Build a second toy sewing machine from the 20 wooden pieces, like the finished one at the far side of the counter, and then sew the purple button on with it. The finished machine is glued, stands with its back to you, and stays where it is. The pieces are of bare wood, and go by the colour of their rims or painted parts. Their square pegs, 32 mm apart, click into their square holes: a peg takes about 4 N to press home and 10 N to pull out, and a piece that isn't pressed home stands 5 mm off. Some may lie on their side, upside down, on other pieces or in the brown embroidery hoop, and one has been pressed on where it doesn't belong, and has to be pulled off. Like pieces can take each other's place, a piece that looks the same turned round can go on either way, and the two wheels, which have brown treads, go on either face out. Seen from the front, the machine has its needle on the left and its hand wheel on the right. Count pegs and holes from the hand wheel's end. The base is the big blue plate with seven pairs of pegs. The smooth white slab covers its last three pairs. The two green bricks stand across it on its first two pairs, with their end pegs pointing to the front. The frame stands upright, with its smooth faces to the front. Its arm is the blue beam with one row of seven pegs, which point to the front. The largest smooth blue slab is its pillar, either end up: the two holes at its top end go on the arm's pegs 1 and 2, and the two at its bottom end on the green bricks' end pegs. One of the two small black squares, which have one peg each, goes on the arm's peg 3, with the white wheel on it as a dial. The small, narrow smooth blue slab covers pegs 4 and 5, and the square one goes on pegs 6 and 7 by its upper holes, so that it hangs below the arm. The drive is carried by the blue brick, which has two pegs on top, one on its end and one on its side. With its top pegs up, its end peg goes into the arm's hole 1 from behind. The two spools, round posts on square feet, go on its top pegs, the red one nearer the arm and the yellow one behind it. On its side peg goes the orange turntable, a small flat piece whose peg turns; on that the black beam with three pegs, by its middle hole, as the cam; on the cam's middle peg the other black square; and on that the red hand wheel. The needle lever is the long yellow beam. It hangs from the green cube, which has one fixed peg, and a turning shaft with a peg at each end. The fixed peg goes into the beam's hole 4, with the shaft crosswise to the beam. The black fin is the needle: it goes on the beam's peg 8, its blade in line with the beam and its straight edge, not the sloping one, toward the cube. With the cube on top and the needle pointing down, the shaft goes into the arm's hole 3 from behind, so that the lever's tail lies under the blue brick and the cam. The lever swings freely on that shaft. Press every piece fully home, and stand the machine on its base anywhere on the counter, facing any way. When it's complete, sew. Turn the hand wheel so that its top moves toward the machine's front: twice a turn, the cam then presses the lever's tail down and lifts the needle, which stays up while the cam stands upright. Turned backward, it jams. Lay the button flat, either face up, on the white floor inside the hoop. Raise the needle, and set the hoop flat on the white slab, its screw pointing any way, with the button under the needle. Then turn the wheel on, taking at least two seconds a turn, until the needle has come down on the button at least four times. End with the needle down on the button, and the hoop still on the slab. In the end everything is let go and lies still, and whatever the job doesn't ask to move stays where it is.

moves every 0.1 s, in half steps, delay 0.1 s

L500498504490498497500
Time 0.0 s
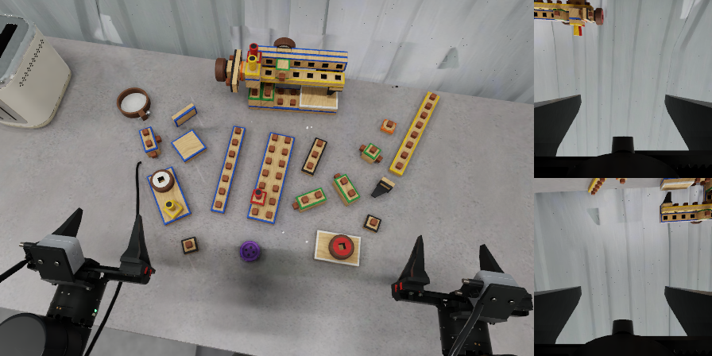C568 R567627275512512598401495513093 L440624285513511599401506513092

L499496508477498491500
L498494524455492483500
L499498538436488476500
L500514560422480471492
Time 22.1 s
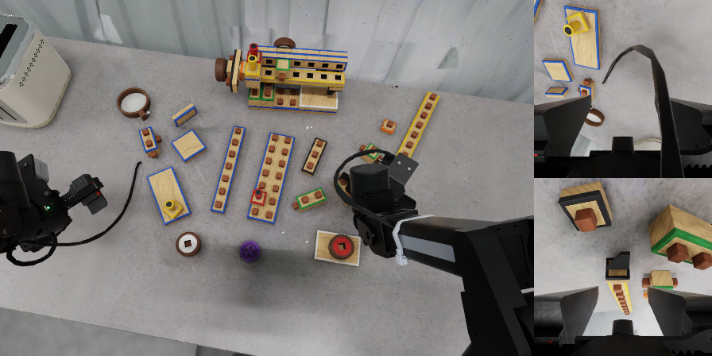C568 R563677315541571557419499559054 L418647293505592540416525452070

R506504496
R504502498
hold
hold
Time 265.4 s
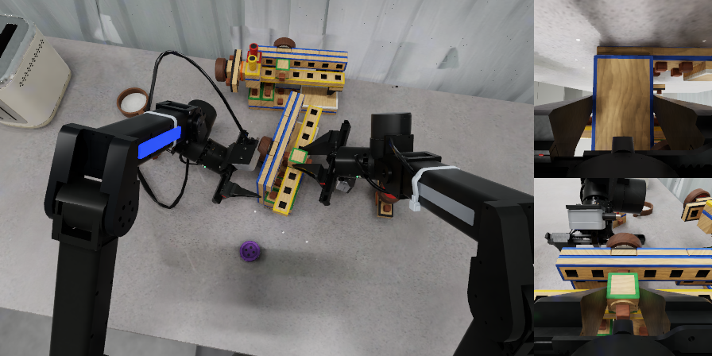C568 R512657322418550528532500595031 L498674315582549472532501595063

L494520496501502510490
L494518496501502510490
R498500500 L494518496501502510490
R496498502 L494520496501502510490
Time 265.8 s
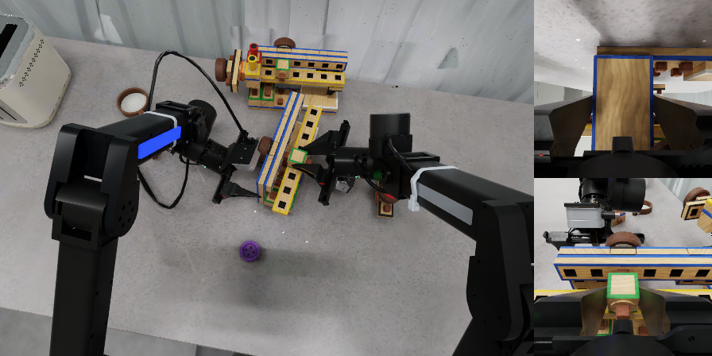C568 R512657323418550528533500595031 L498674315582549471532501595063

R492498503 L494518496501500508490
R490498503 L494518496501500508490
R492498503 L494518496501502508490
L494518496501502510490
L494518496501502508490
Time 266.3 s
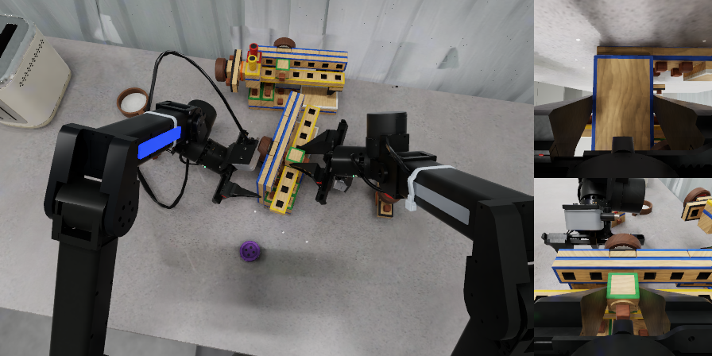C568 R511657323418551528533500594031 L498674315582549471532501595063

L494518496501500508490
L494518496501500510490
L494518496501502510490
L494518496501502510490
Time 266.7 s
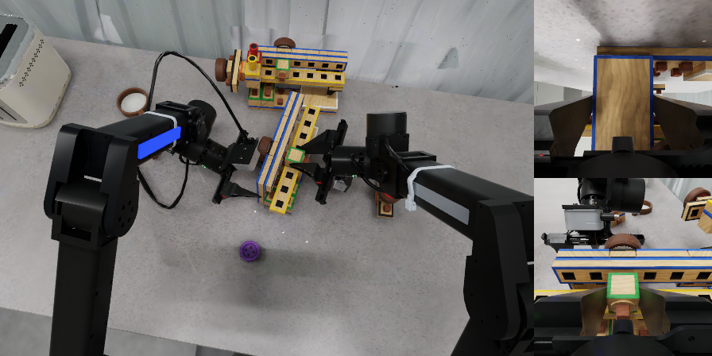C568 R511657323418551528533500594031 L498674315582549472532501595063

L494518496501502510490
R488494499502496504490 L503518488503506508490
R476488498504494506490 L515518479502510506490
R466482496505490508490 L524518470502512504490
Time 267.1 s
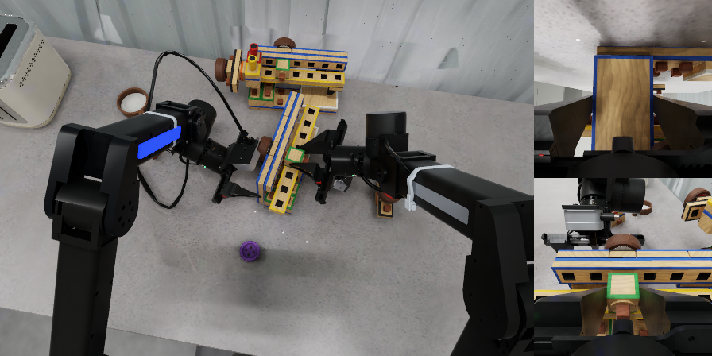C568 R511657323418550528533500594031 L498674315582549472532501595063

R460478495507488510490 L534518462502516502490
R467478492507488510490 L532516464502516502490
R470478494507488510490 L532516464502514502490
R469478492507488510490 L532516464500514502490
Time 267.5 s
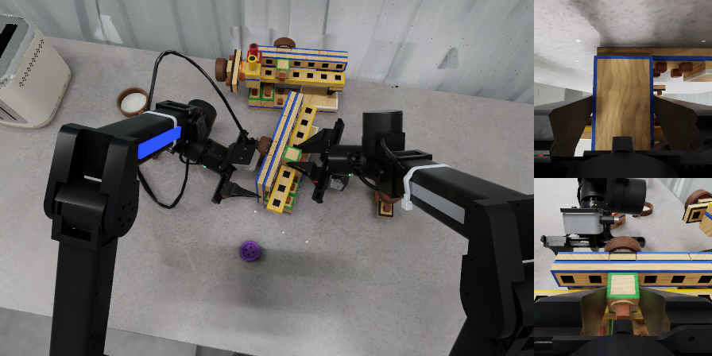C568 R509657324418550528532500595031 L497674315582550472533500595063

R471480492507488510490 L532516464500514502490
R471478492507488510490 L532516464500514502490
R471478492507488510490 L532516464500514502490
R471480492507488510490 L532516464500514502490
R471478492507488510490 L532516464500514502490
R471478492507488510490 L532516464500514502490
R471480492507488510490 L532516464500514500490
R490492497502496504490 L511504487500506500490
R508504501498502500490 L491494511502496500490
R506502502488502503490 L491496509
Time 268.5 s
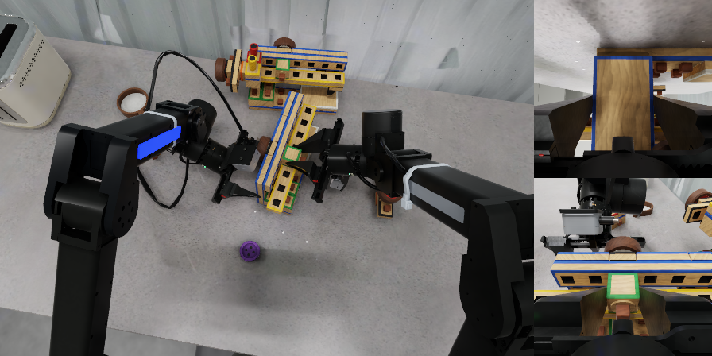C568 R509657324418551528532501595031 L497674315581551472533500594063

R504502500476502508490 L494498506
R504502500480502505490 L494498506
R504502500490500503490 L494498504
R504502500498500500519 L494498504502500500519
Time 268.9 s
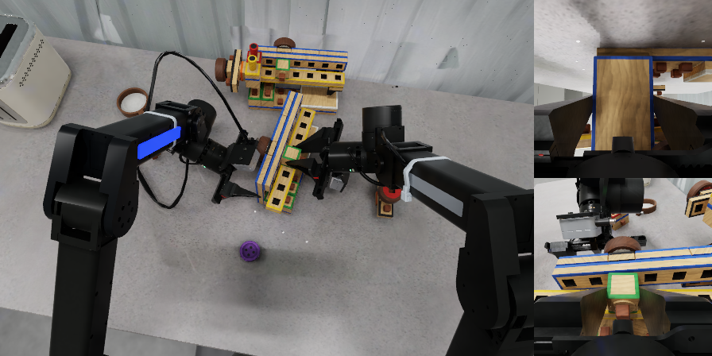C568 R509657324417551523532511594031 L497674315582550472532500595063

R504502500500500500519 L494498506502500500519
R504502500500502500516 L494498504502498500517
R506506498 L500492500
R506506496 L504490500
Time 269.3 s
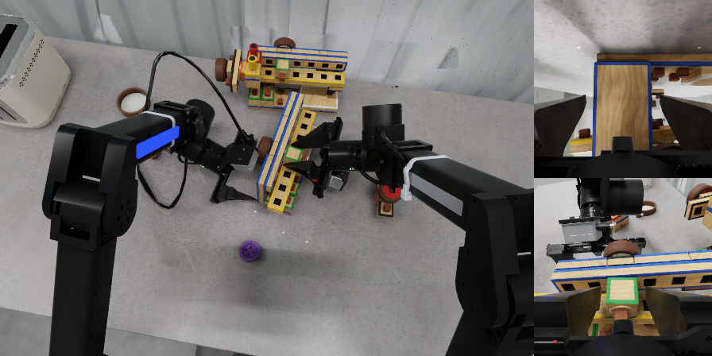C568 R509657324416550523532510594048 L496675316581552472532500595081

R504504498 L504486504
R504504500 L504490504
R518492497510500495500 L490486505
R532482492521500491500 L474480508
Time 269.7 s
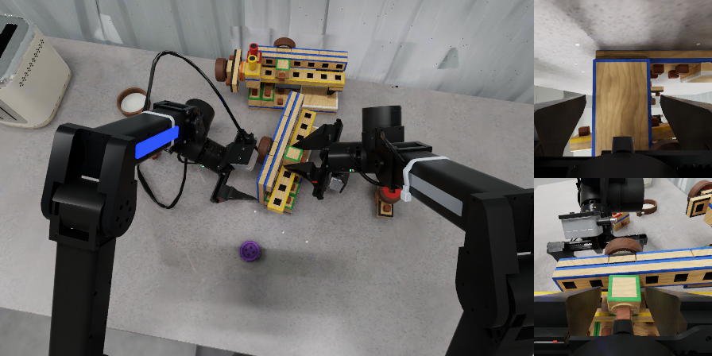C568 R509657323416550523532511594048 L496674316582551473532499595081

R569468489529502484500 L451472519507498518500
R597460488529502478500 L434468530518496535500
R627466482532502462500 L417460544528478560495
R639476473535502450500 L409458548531460576495
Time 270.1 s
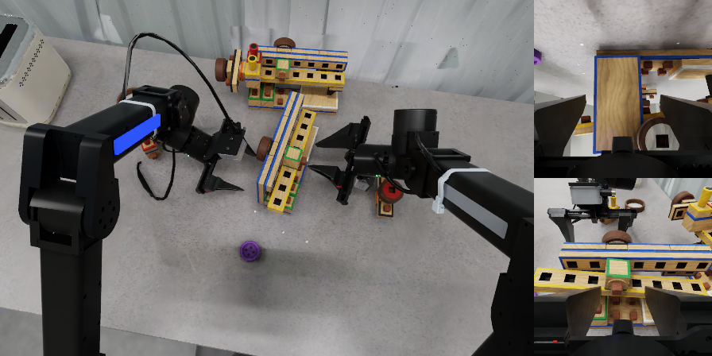C568 R524651321423554533535493593048 L487668320575563479529497596080

R640486459536498439500 L397452549527434576491
R639490449534494434500 L389450543522418567494
R634492435525490430500 L388456531517404549491
R629494427521488426500 L387458525518398537493
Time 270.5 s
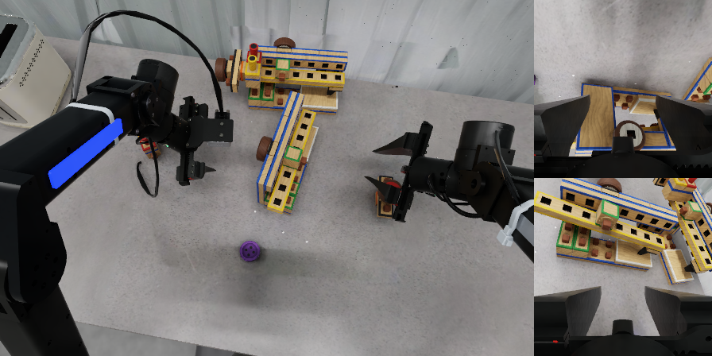C568 R550647313445570546527463589048 L469657327541590514494488599071

R625498416513484427500 L393470521521392521490
R620500408507482427500 L397476521523392513493
R608502401499480430500 L407490524526390500491
R597502397494478432500 L414498526530390494494
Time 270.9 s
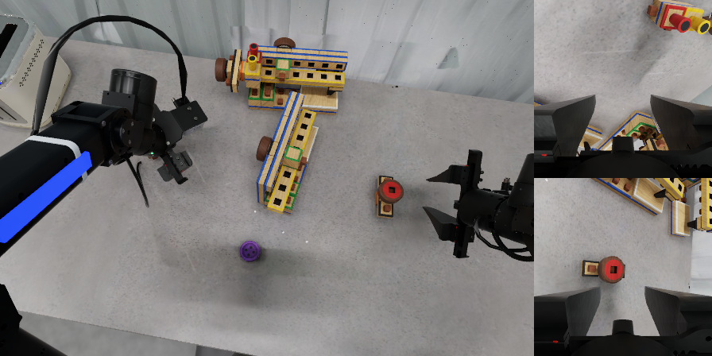C568 R572646298475583550502449586048 L451653328510591540440474575059

R576502409488478445500 L424516531535392484500
R561502420487482453500 L430524537539396479500
R538502443490486467500 L441542544544398471500
R527500460492490476500 L447558546548400467500
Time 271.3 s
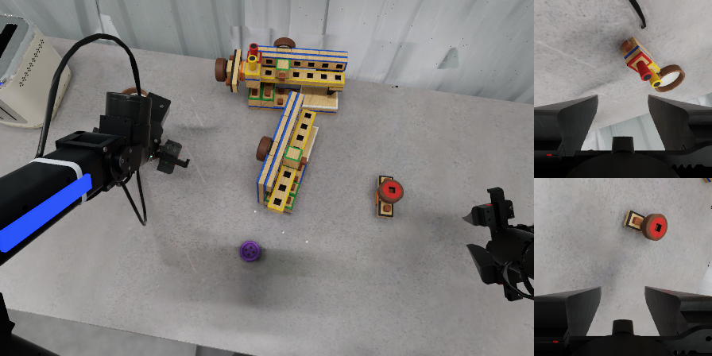C568 R585646282498590543478457588048 L438658331487584553406473520054

R515498483497492488500 L457566545546412465500
R510498493499496492500 L465564544546422467500
R504498500 L472544538535446478500
R504498500 L478528532525468488500
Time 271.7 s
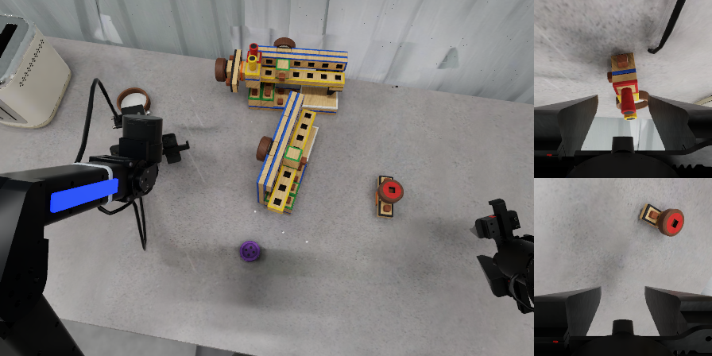C568 R588646278502591541473461588048 L432675337473575561407496464054

R506496502 L483504523516484497500
R506496502 L487494515510490501500
R504496502 L489490509506494504500
R502498502 L488492507506494504500
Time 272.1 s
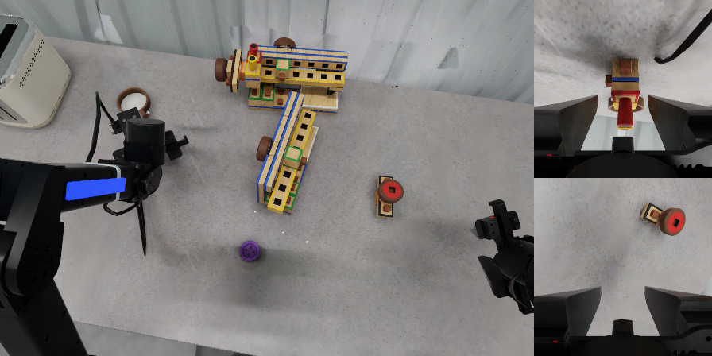C568 R588646278503591541472461588048 L432676339473573563409501459054

L488494505506496504500
L490494507506496504500
L492496505502496504500
L496498502
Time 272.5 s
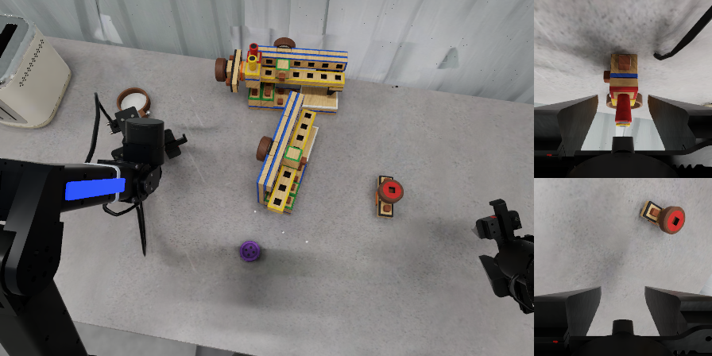C568 R588646278504591542472461588048 L431675340471571564409501458054

hold
hold
hold
L497510508
L493518516
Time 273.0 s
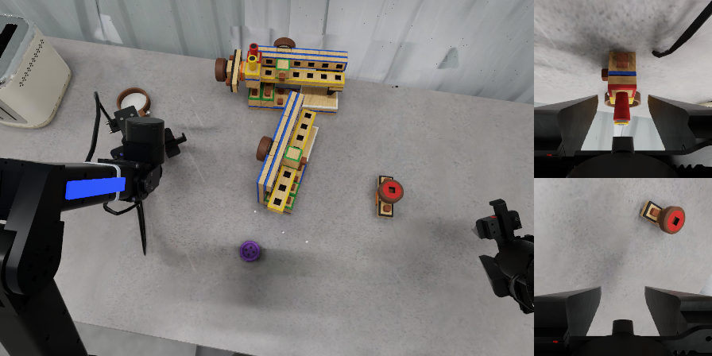C568 R588646278504591542472461588048 L430675340470571564410500457054

L487524523
L486524527
L492518525
L497512518
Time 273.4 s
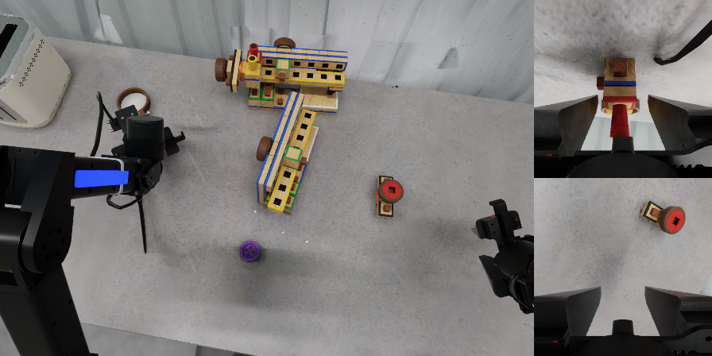C568 R588646278504591542472461588048 L428680344469571563410500456054

L501504510502502500460
L500500506502502500460
L500500504502502500460
L500500504502502500469
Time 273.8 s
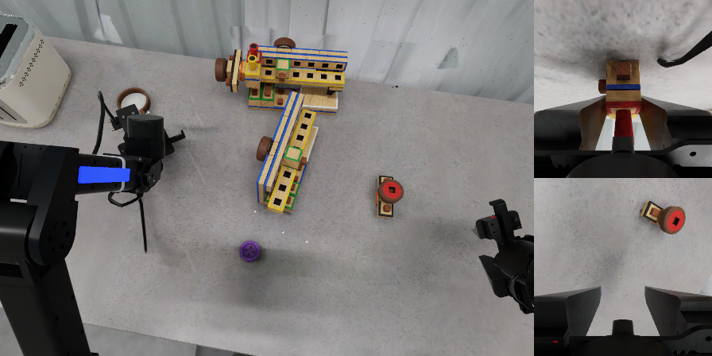C568 R588646278504591542472461588048 L427681345469571563410500456031

L500498504502502498470
L500498502500502498470
hold
hold
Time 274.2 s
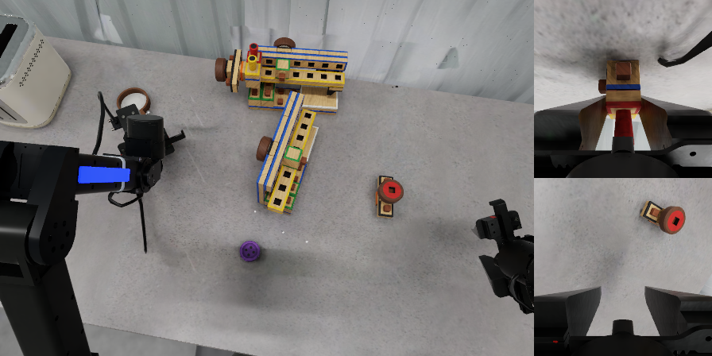C568 R588646278504591542472461588048 L427681345469571564410500457031

hold
hold
hold
R491500519506490500500 L502480502
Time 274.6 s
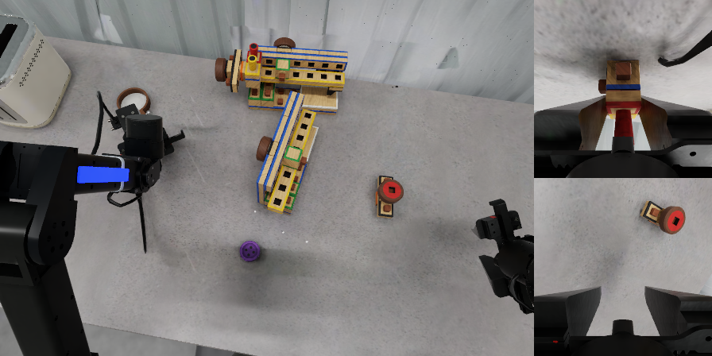C568 R588646278504591542472461588048 L427681345470571564410501457031

R482500535512482499500 L502462502
R453498573526458500500 L528450496484528507490
R428496599536440500500 L554448492469556514490
R401488613548424499500 L576456473455584519490
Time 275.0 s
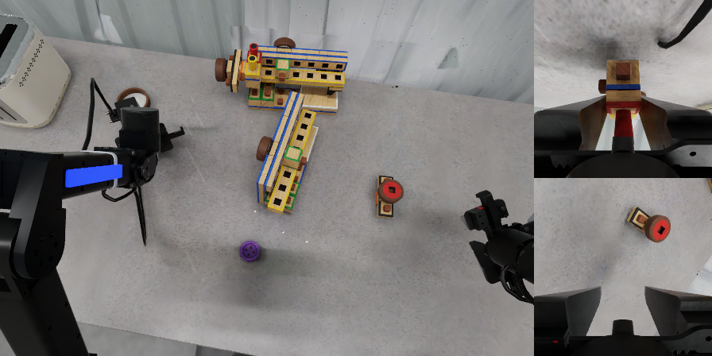C568 R583646286497587550458454578048 L430675345475574562406497466031

R387482610554418496500 L587464456449596519490
R370474597558416494500 L590464438451604515490
R361468583562414494500 L589456428457608511490
R352464562564414496500 L587444414462612503490
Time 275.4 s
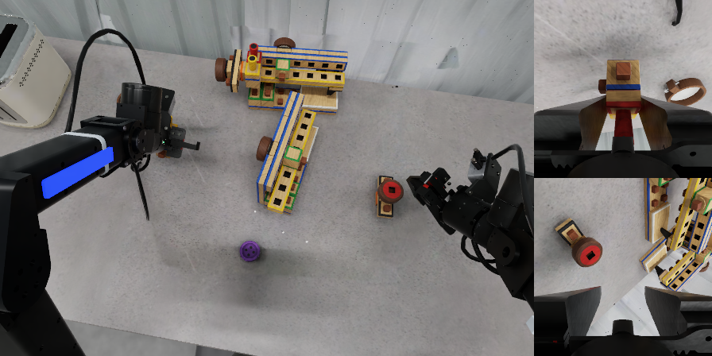C568 R562644305469568566428437531048 L445667338500589545404487526031

R347462544566416496500 L586434406468614496490
R341460519568416498500 L583422394473612488490
R342460500570416499500 L583414388477610481490
R344462474572418501500 L577406385484602473490
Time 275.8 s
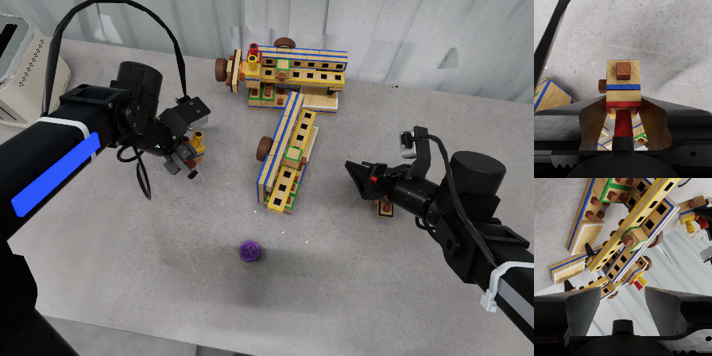C568 R534639312435543562428440466048 L459653323527595518442500582031

R347462456574420503500 L570400383488596467490
R358466439573424505500 L559402390492582464490
R369470428569428507500 L552406400494570464490
R393480429557442508500 L537430425496550472490
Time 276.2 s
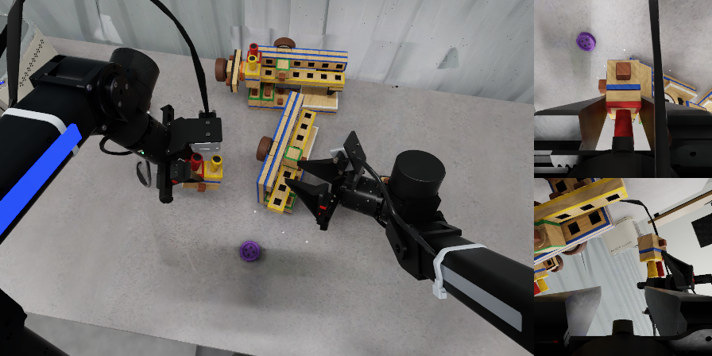C568 R506634304409520537458465416048 L471636305547588492495511599031

R413486434547454507500 L528448444497534478490
R441492460528474506500 L516472469497518488490
R459498481512486503500 L511484481497508492490
R480502495504494502500 L507490489
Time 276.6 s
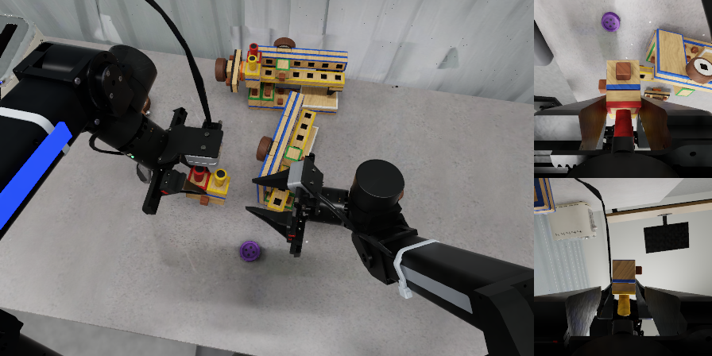C568 R490631294402509517482487403048 L474628298553583483515511598031

R494502500 L507492489
R498504498 L507492489
R500504498 L507492491
R500504498 L505494492
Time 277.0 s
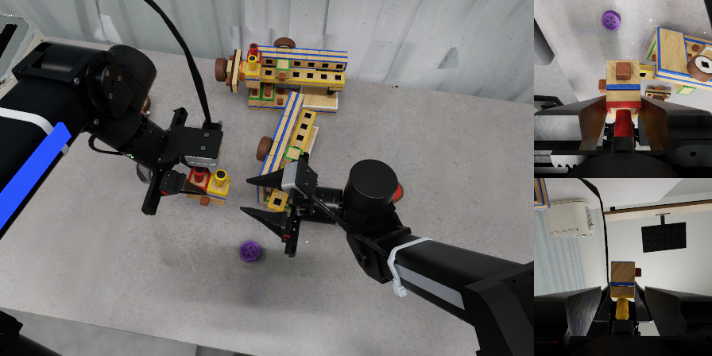C568 R489631294402508517483489402048 L474628297554582482515511598031

R500504498 L504496496
hold
hold
hold
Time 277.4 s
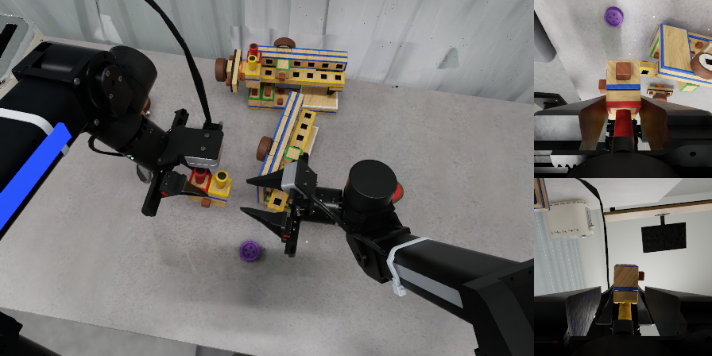C568 R489632294402508516483489402048 L475627296555582481516512598031

hold
hold
hold
R484500501
R470500504
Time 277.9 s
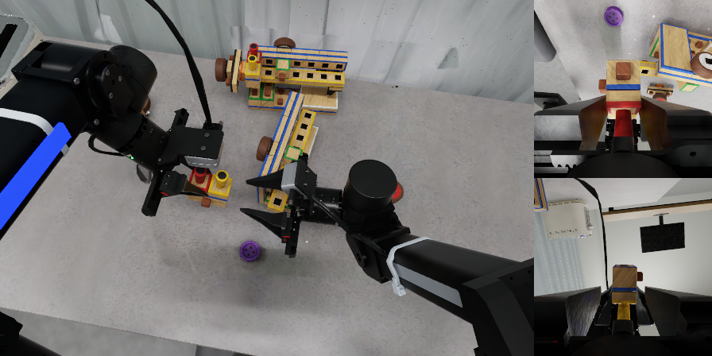C568 R489632294402508516484489402048 L475627296555582481516512598031

R458500507
R456502509498502498500
R464502508
R476504508
